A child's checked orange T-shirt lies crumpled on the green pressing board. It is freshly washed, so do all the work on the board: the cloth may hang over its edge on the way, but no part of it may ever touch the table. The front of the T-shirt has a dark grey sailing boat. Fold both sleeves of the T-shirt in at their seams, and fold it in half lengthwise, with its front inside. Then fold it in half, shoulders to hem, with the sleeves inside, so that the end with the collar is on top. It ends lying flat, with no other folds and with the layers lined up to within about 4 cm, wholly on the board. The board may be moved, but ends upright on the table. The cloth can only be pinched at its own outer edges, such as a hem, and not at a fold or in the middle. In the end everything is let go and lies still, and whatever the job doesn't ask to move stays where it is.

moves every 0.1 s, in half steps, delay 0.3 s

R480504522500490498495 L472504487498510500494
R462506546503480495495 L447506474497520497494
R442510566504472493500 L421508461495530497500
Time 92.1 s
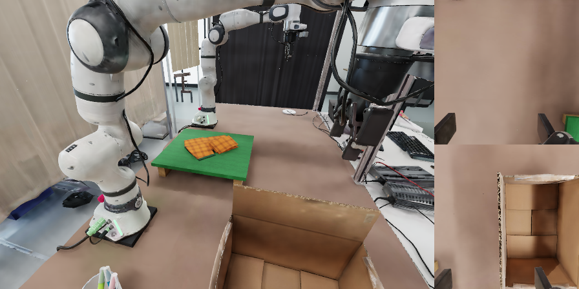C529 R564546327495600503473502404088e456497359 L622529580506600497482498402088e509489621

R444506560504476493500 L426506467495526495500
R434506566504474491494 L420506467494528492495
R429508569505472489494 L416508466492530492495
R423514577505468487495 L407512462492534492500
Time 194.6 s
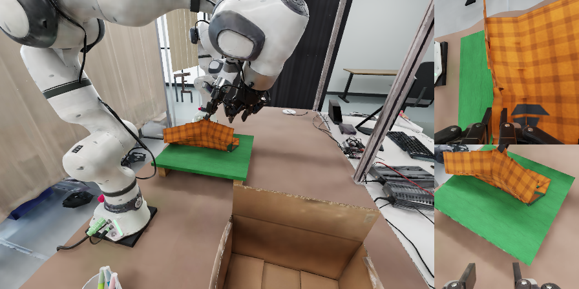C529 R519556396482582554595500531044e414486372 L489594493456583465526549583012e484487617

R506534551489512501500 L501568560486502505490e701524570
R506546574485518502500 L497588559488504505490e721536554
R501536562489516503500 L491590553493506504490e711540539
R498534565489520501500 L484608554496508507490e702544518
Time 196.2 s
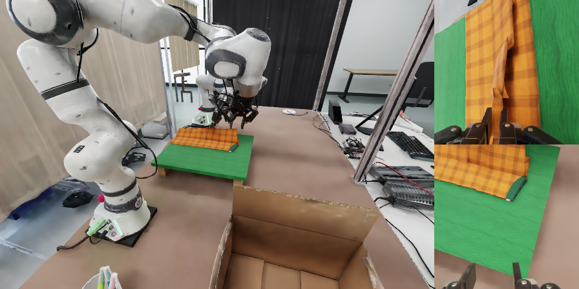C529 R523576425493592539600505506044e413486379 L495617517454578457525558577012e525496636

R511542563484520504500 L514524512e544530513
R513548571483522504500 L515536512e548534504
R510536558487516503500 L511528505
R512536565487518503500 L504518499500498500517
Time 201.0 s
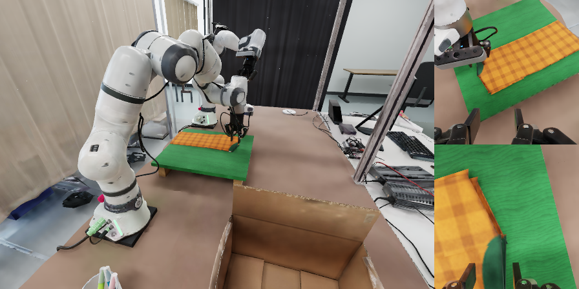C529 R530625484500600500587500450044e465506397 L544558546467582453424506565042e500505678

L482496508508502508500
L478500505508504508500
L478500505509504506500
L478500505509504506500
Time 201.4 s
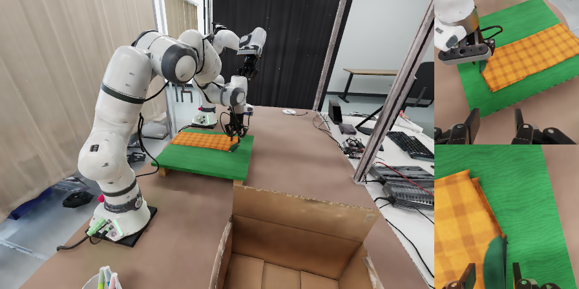C529 R530625484500600500587500450044e465506397 L545556547468582453421505561042e499504678

L478500505507504506500
L483500504505504505500
L491502504
L497502503
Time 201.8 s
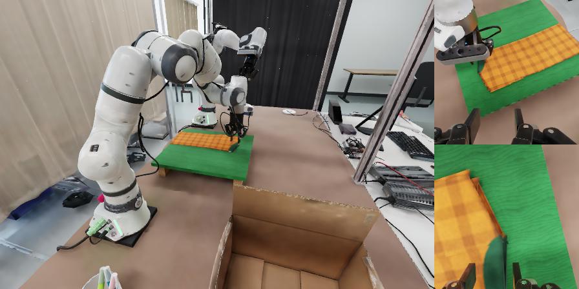C529 R530625484500600500587500450044e465506397 L544556547466582454421502562042e498504677

hold
hold
hold
hold
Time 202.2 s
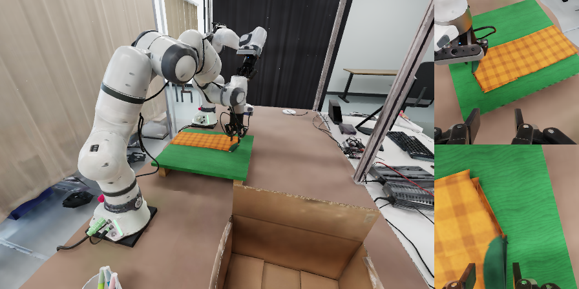C529 R530625484500600500587500450044e465506397 L543556547464582456422499562042e497502676

hold
hold
hold
R502510500500496500500
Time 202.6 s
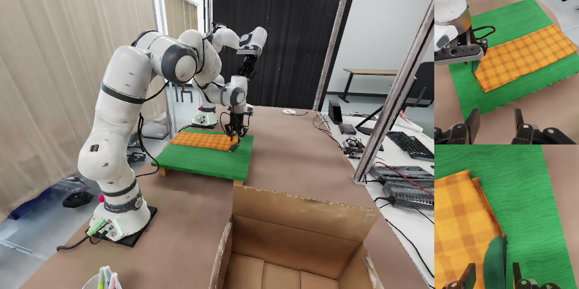C529 R530625484500600500587500450044e465506397 L543556548464582456422500563042e497502675

R505520503500494500500
R509530504500492500500
R513538505500490500500
R516546508500488500500
R522550512502488500500
R523544514502490499500
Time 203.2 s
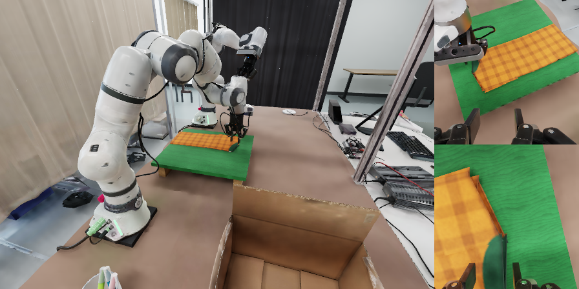C529 R530625484500600500587500451044e465506397 L543556548464582456422500563042e497502675

R525536517504494499500
R524528519505496497460
R524520519505496497460
R524516519505496497460
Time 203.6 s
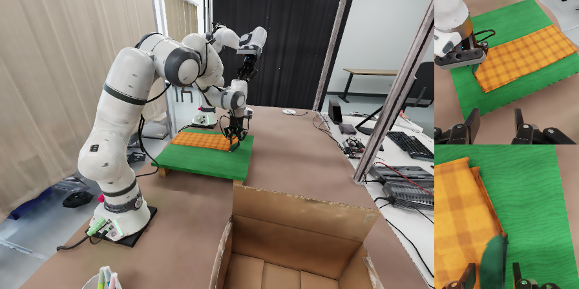C529 R529630483498600498589501455044e467508398 L543556548464582456422500563042e497502676

R522514518505496497469
R522514518505496497479
R519514515503496497488
R512512511502498499488
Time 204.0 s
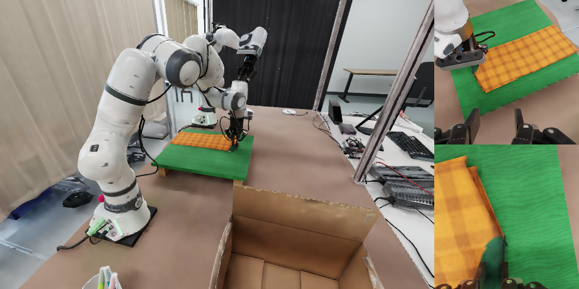C529 R530631483498600498589501455016e468509398 L543556548464582456422500563042e497502676

R504512509500498498488
R516472500502500492490
R533432494502500484490
R542394490503498478490
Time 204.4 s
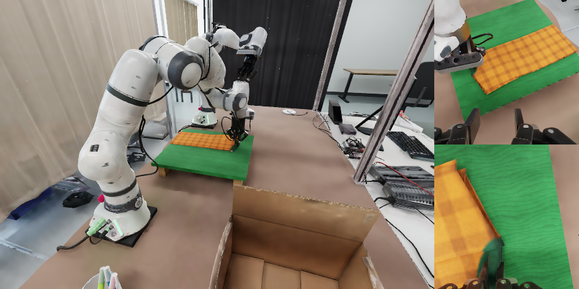C529 R532631484499600500590501456012e469510399 L543556548464582456422500563042e497502676

R540362481503498474490
R520344478501498471490
R502338476500498469490
R462350478500496469490
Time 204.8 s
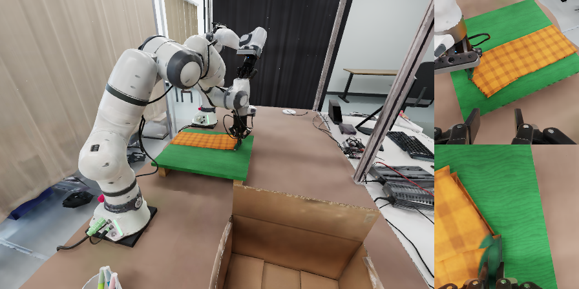C529 R537626486505600502590496457012e467509398 L543556548464582456422500563042e497502676

R427364479497496470490
R397382484497494470490
R382396486497496470490
R382414485497498472490
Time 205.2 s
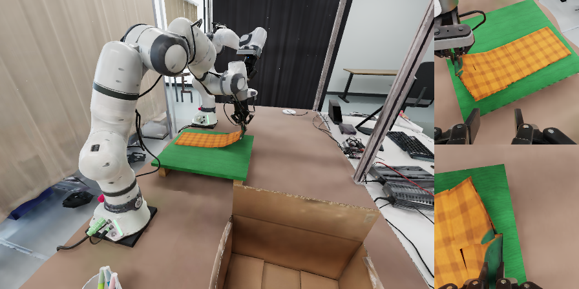C529 R541605488519598506590485459012e457500395 L543556548464582456423500563042e497502676

R390432478496500474490
R407446474498502477490
R435464471498504483490
R445474472498504485490
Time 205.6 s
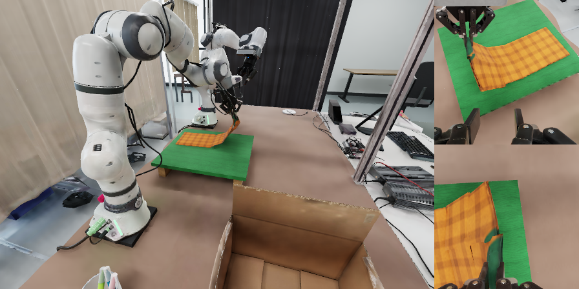C529 R526590492531595507590473465012e442492392 L543556548464582456423500563042e497502676

R453480474497504487490
R454484478497504487490
R456484478499504489490
R460484479499504489490
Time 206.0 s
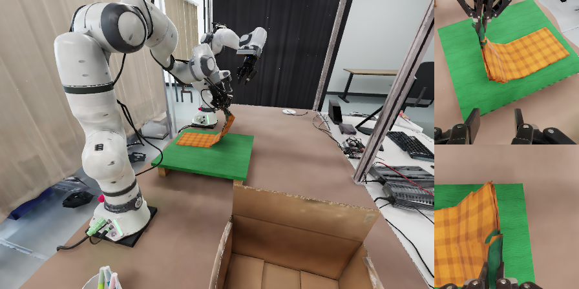C529 R517584493538592508588466467012e432489390 L543556548464582456423500563042e497502676

R467484477499504489490
R469484478499506489490
R470486478498506491490
R470486478498506491490
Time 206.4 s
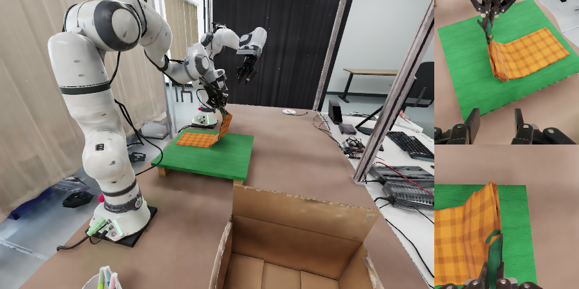C529 R512583494541591508588463469012e429488389 L543556548464582456423500563042e497502676

R473488477498506491490
R478488474498506493490
R482490473500506494490
R487492472500506494490
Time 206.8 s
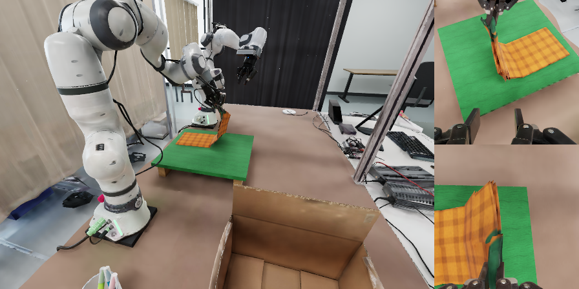C529 R509582494543590508587461469012e427488388 L543556548464582456423500563042e497502676

R488492474499508496490
R488494474499508496490
R490492475499508496490
R489494477499506496490
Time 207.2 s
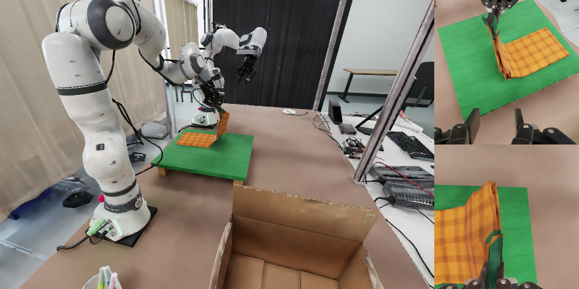C529 R508582494544590508587461470012e425488388 L543556548464582456423500563042e497502676

R493494480
R498496485
R502498492
hold
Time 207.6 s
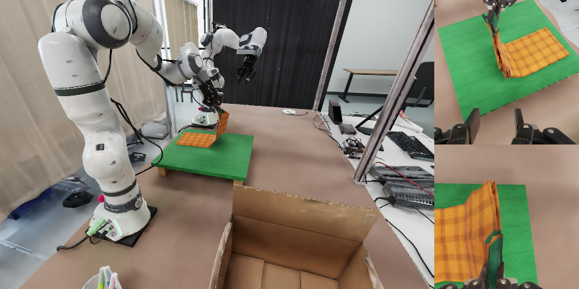C529 R507581492545589507585460468012e423487387 L543556548464582456422500563042e497502676

R503502503
R500502506
R500502506
R498502508
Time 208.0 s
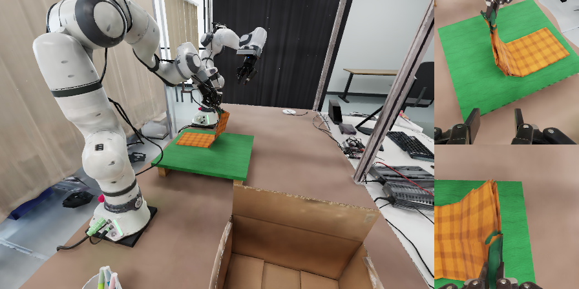C529 R507581490546588506584458467012e421487386 L543556548464582456422500563042e497502676

R500502506
R500502506
R500502506
R500502506
R500502506
R500500506
R501500504
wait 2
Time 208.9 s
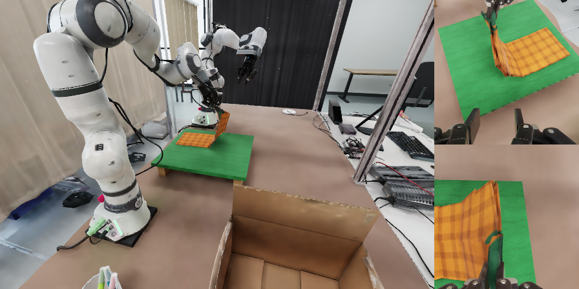C529 R507581491546589506585458467012e421487386 L543556548464582456422500563042e497502676

hold
hold
hold
R470498505497498495490
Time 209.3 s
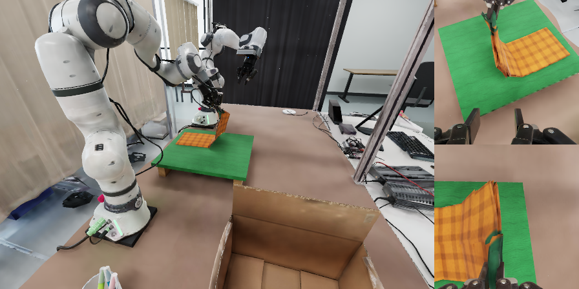C529 R507581491546589507585459467012e422487386 L543556548464582456422500563042e497502676

R441498512496494491490
R417498516495494486490
R407500509494496482490
R405502501493496478490
R413502494493498478490
R415506493494498476490
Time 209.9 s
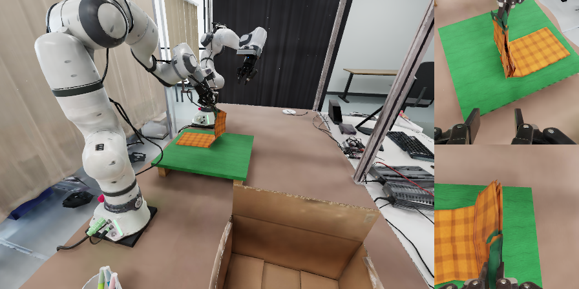C529 R499582496547588508586457470012e420487387 L543556548464582456422500563042e497502676

R419510494494498476490
R423514495494498476490
R425524495494498476490
R429534496494498476490
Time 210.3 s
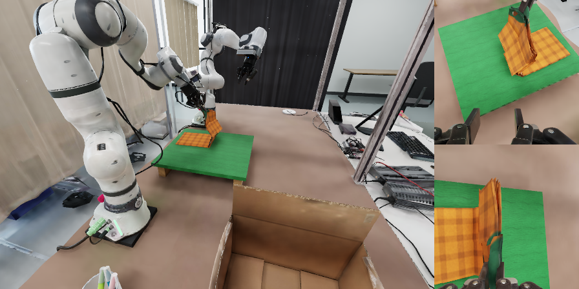C529 R484583499553585508583450475012e416487387 L543556548464582456422500563042e497502676

R432542499493498478490
R433552506490496481490
R434558510489494485490
R452548510492494490490
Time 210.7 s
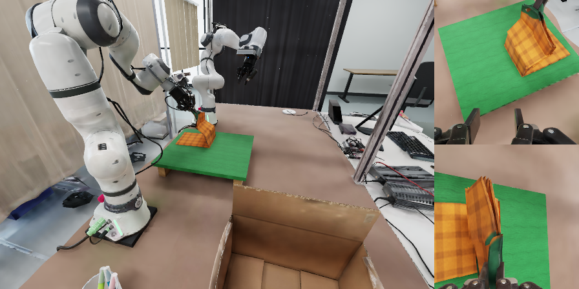C529 R471587500561579506578441480012e414487388 L543556548464582456422500563042e497502676

R455552515493496494490
R456554520493496494490
R466542518
R462552519
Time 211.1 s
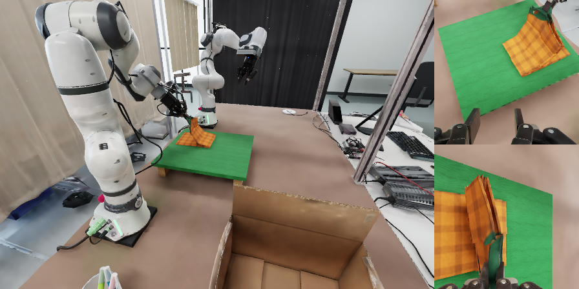C529 R462594501566575504575435486012e418488391 L543556548464582456422500563042e497502676

R460562519
R471548515
R469558517
R469566517
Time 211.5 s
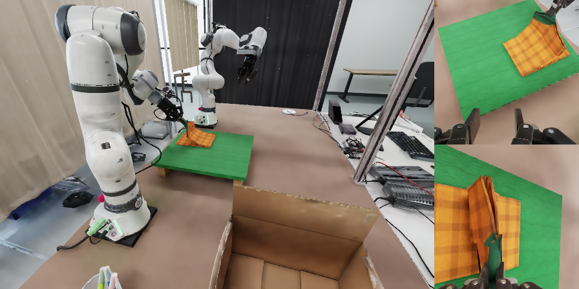C529 R455603502567574503574433490012e426491398 L543556548464582456422500563042e497502676

R478552515
R476562514
R478570515
R484554513
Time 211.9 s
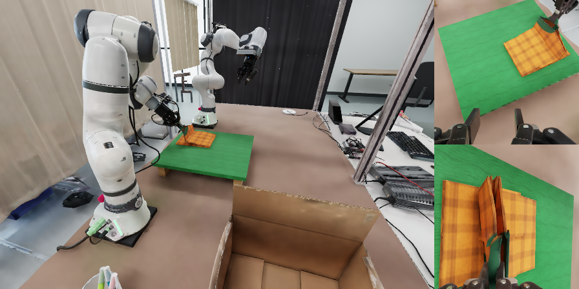C529 R450611503567574503574434491012e432495405 L543556548464582456422500563042e497502676

R491536510503502497517
R499516510503502497517
R506500510503502495517
R508496508504500493508
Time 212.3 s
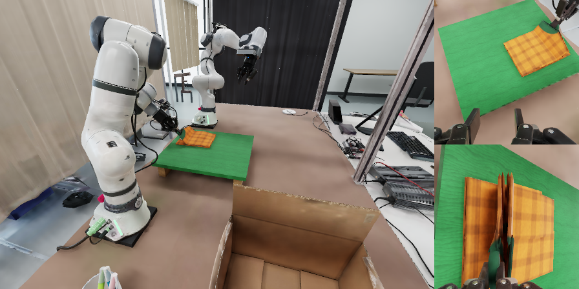C529 R446620504566575503575434491012e437499412 L543556548464582456422500563042e497502676

R489474512506500501500
R466456512506498510500
R478422507506496526500
R497394497507494539500
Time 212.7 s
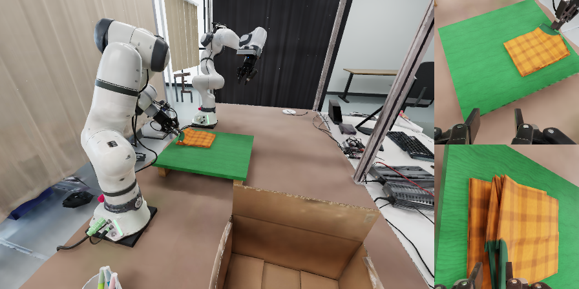C529 R445621505566575502575434490029e438500413 L543556548464582456422500563042e497502676

R530368489508492543507
R555364479509490539507
R552398472509490523506
R552402468510490519500
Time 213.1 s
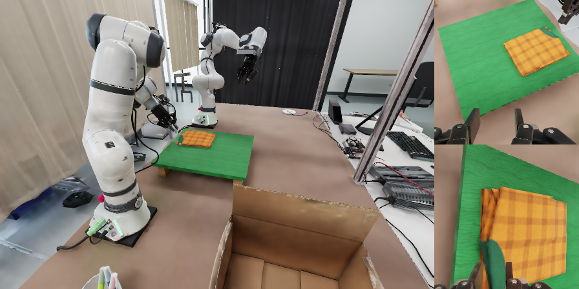C529 R440613508553585504584448488030e434496407 L543556548464582456422500563042e497502676

R546402466509490523500
R551386470509490531508
R562370475512492534508
R546404481509494523506
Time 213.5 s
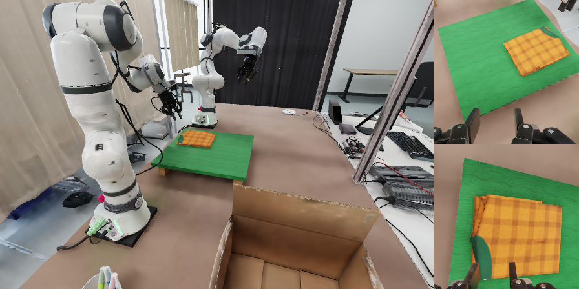C529 R446597507533594507594468490036e419488392 L543556548464582456422500563042e497502676

R522442485505494514500
R501482488500494506500
R491502487499496504500
R493504486
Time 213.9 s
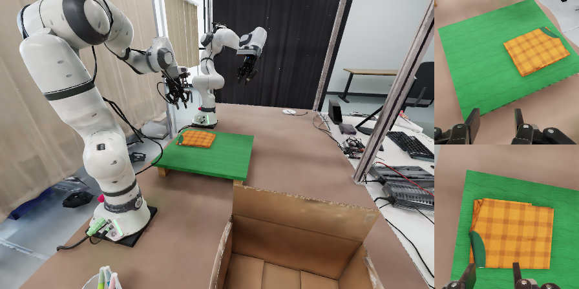C529 R454581505518598512598483490044e409487385 L543556548464582456422500563042e497502676

R497504487
R503502486
R505502487
R504500491
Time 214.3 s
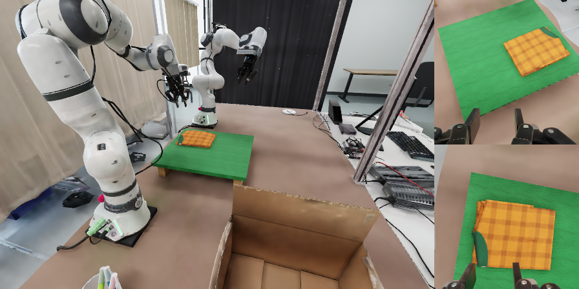C529 R453579505515598513599486492044e408487384 L543556548464582456422500563042e497502676

R501500494
hold
hold
hold
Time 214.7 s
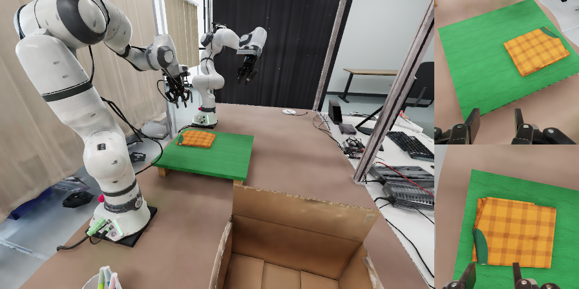C529 R454579504515598513599486492044e408487384 L543556548464582456422500563042e497502676

hold
hold
hold
hold
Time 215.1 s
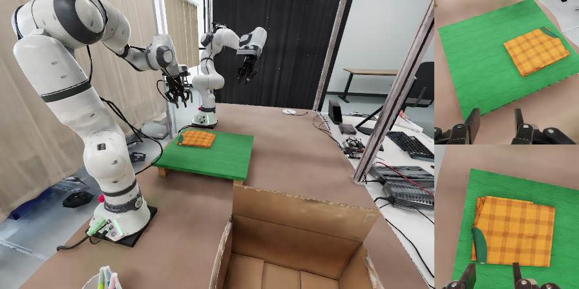C529 R454579503516598513599485492044e407487383 L543556548464582456422500563042e497502676

hold
hold
hold
hold
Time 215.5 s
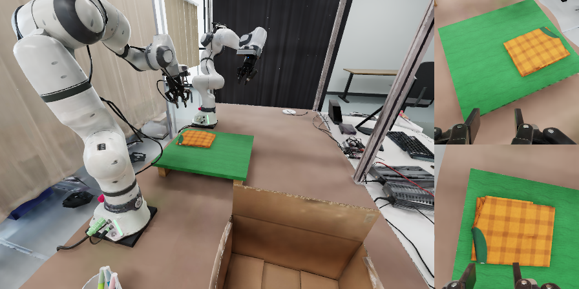C529 R454579503516598513599485492044e407487383 L543556548464582456422500563042e497502676

hold
hold
hold
hold
